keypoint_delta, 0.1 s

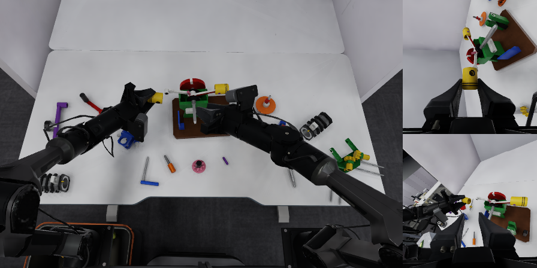R 20 588 312, -71 40 58, 70 50 51, 31. L -137 659 389, 61 33 71, -16 94 -30, 31. Camera 849, 1 92 39, 100 -2 0

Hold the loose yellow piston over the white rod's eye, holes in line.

R471520513537533530544518514 L493515520482479523474538504
